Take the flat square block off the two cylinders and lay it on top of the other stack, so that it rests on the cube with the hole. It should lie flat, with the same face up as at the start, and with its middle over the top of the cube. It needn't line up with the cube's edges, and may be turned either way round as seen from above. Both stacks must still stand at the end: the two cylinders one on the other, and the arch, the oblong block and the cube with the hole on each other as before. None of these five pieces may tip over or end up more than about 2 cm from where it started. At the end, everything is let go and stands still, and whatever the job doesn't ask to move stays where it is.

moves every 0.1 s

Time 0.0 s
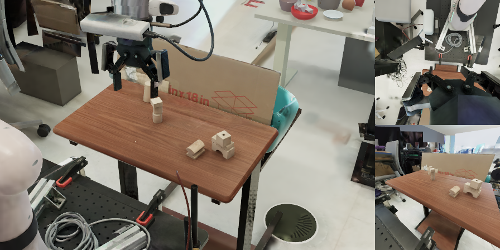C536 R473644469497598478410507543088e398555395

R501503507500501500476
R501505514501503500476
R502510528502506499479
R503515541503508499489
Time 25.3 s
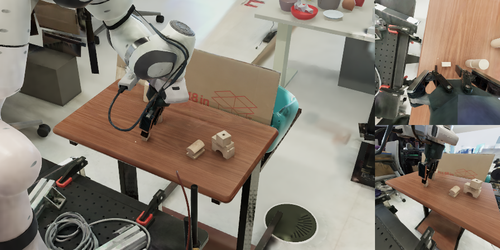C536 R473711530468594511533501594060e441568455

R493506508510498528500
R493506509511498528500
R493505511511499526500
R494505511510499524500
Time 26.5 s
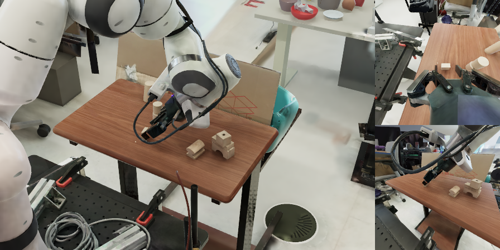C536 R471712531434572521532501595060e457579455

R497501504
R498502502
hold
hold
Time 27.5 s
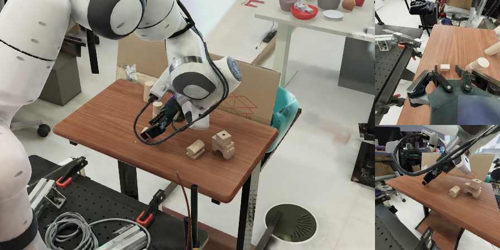C536 R471713532432570522532501595060e458580456

R500506495
R500505496
R499504497
R499503498500501499460
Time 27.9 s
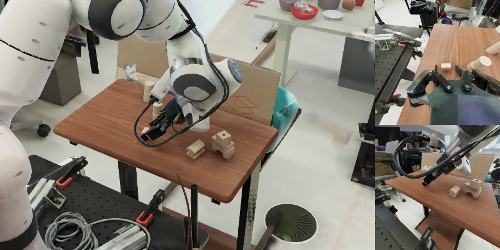C536 R471714531432570522532501595059e458581456

R499502498500501499460
R500502498500501499460
R500503498500500499460
R500502498500500499462
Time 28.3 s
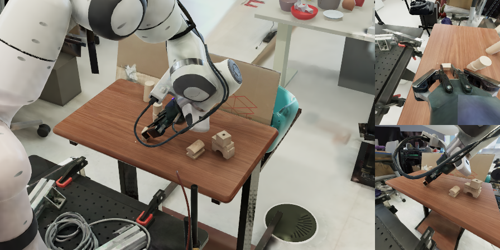C536 R471714531432570522532501595029e458581456

R500502499500500499471
R500502499500500499471
R500502499500501499471
R500502499
R500502499
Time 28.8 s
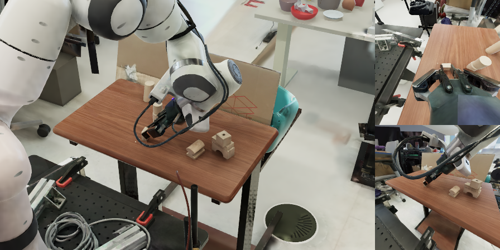C536 R471714531432570522532501595028e458580456

R500502499
R500502499
R500499499499500497490
R500497499498500496490
R502491498497500492490
R503484497495500488490
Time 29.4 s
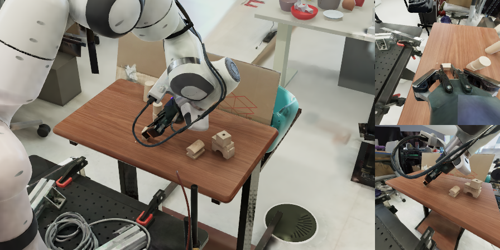C536 R471714531435573523533500595028e456579456

R507475495493500483490
R510466491490500480490
R514461488489500477490
R517460485488500476490
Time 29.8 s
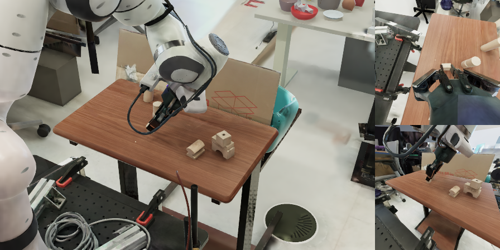C536 R476707531451585518532499595028e448571454

R520463483488501476490
R522467482489501476490
R525472481489501477490
R527475481489501477490
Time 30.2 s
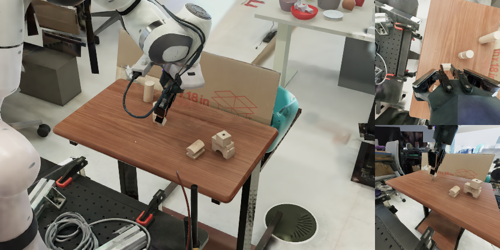C536 R483699528473596510531499595028e439564450

R530478481489502476490
R531480482490502476490
R531482483490502476490
R532483483491502476490
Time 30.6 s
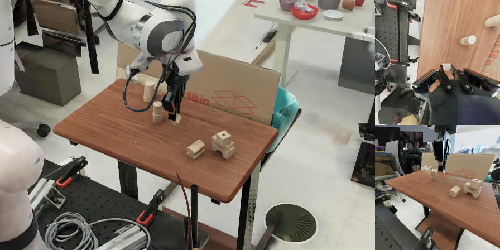C536 R493694524498600501531500595028e434561447

R533485484491502476490
R534486484491502476490
R535488485491502476490
R536490485492501476490
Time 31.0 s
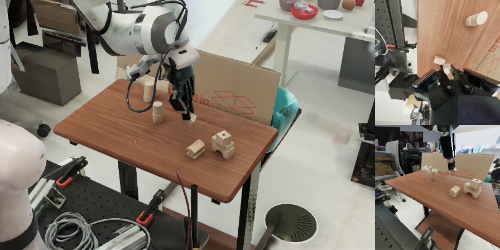C536 R503691520522597492531501595028e432560447

R537492486492501476490
R537494486492501476490
R537497488492502476490
R536501490493501477490
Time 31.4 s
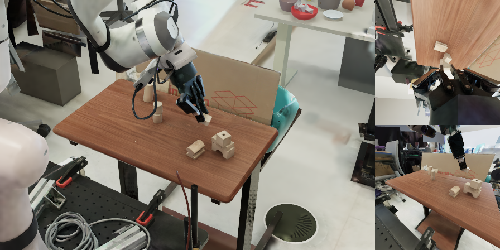C536 R513690515543589485531500595028e431561448

R530502494494501481490
R527503496495501484490
R526501498496502485490
R526500499496502486490
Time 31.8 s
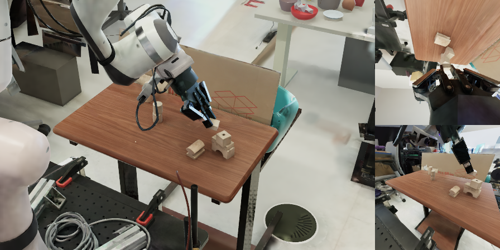C536 R518692513555582482531500595028e431562452

R524498500496501487490
R522499501496501488490
R520499501496501489490
R520500501496501489490
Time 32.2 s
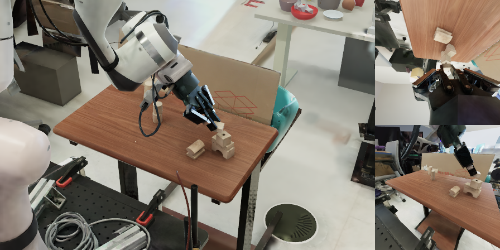C536 R520694512560578480531500595028e432564454

R518498502497501490490
R517498503498501491490
R515498504498501491490
R514496504498501492490
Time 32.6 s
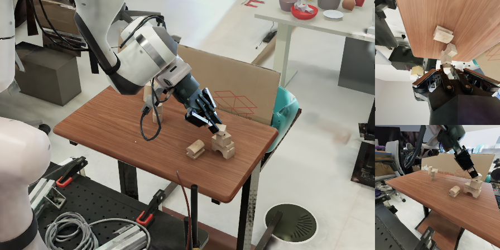C536 R522696511563575479532500595028e432565457

R514495504498501493490
R514494504499501493490
R514493504499500494490
R513493504499500494490
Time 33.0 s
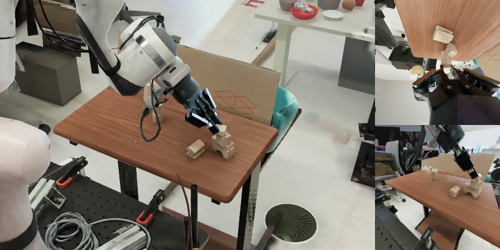C536 R522696511564574478532500595028e432566457

R513493504499500494490
R510494503499501495490
R507497502499501497490
R503499502
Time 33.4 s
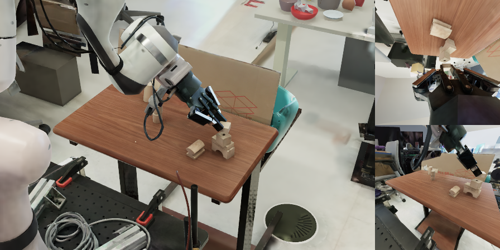C536 R525694512567571477533499595028e432566458

hold
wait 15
R499503498
R499506498
R498509497
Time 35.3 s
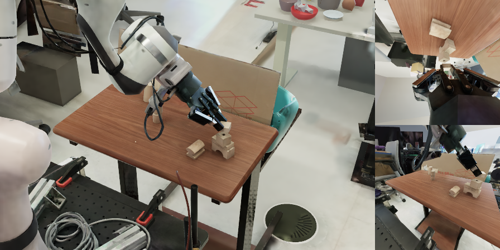C536 R525694512567570477533500595028e432567459

R498511497
R499513498
R500512499
R501512500
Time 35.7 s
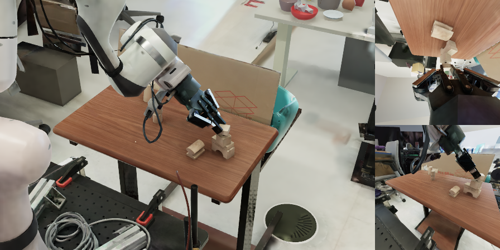C536 R524696511567570476533500594028e432567460

R501511501
R501509502
R501508503
R502507503
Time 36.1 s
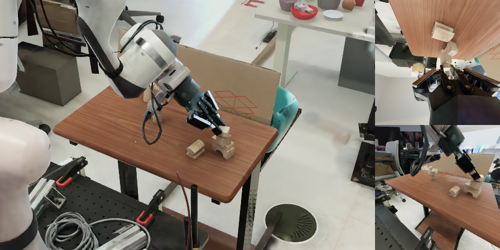C536 R524697511567570476533500594028e432568460

R502506503
R502506503
R502505502
R503503502
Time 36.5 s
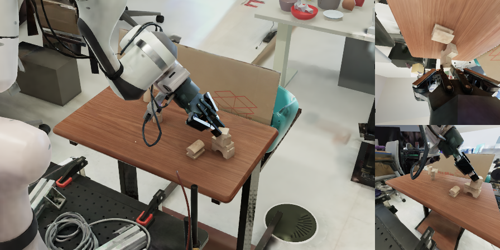C536 R524698511567570477533500594028e432568461

R503501501
R503501501
hold
hold
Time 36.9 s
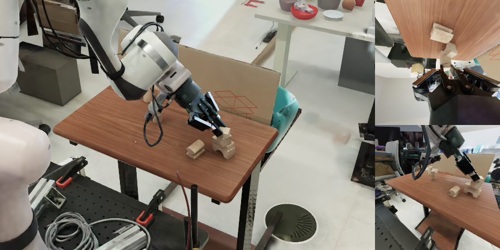C536 R525698512567570477533499595028e433568461

hold
hold
hold
R500500500500499500529
R499500500500499500529
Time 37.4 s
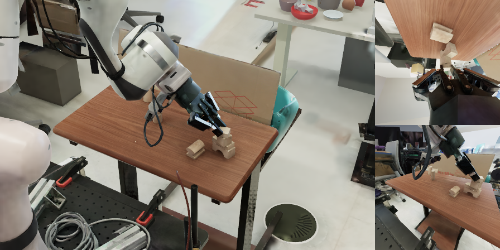C536 R525699512567570477532499595032e433568461

R499500500500500500529
R499499499500500500521
R500498499500500500512
R500497500
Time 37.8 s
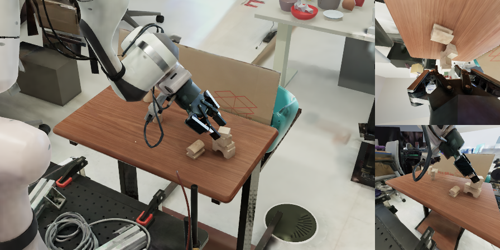C536 R525699512567571477532500595057e433569461

R500497500
R500497500
R499497500
R499497500
R499498500
R499498500
R499498499
R499492499
R499487499
R498475498
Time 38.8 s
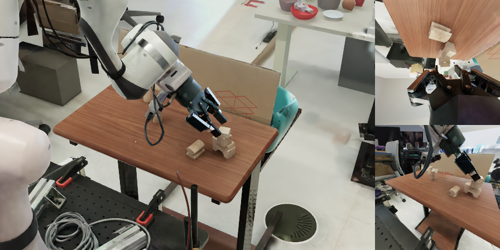C536 R525697513568571479532498595057e433568460

R498465497
R496458494
R494456492
R491463491498502502500
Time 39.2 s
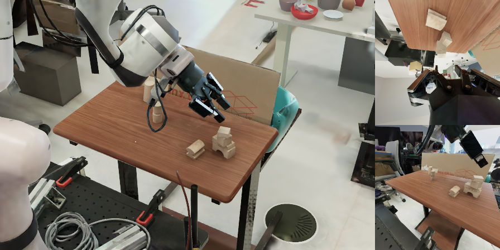C536 R527685514569570480531497595057e431564454

R490470491498502503500
R488483492497501503500
R488494493497501503500
R489501493497501503500
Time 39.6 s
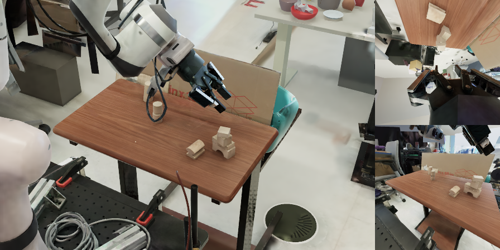C536 R527678513569570481531496595057e429561449

R489504494497502502500
R490504495497502502500
R491503495497502502500
R493502497498501502500
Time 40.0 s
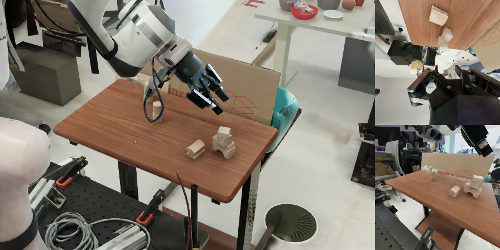C536 R525679512568570479532498595057e429561449

R496500498
R498499498
R499499498
hold
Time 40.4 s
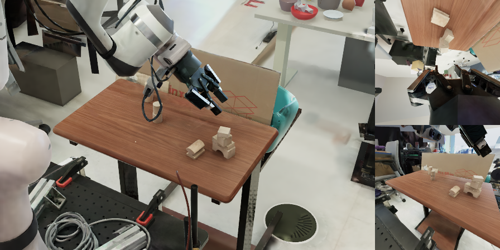C536 R525679512567571478532499595057e429560449

hold
hold
hold
hold
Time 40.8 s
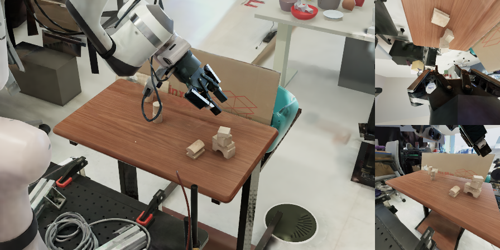C536 R524679512567571478532499595057e429560449

hold
hold
hold
hold
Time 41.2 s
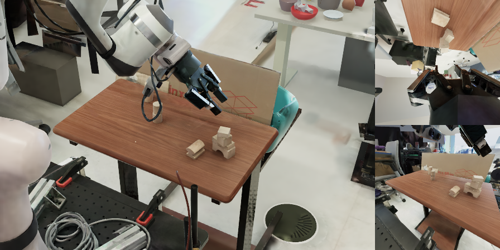C536 R524679512567571478532499595057e429560449

hold
hold
hold
hold
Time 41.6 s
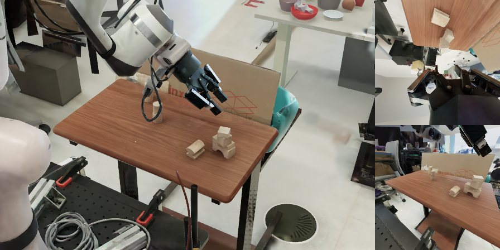C536 R524679512567571478532499595057e429560449

done
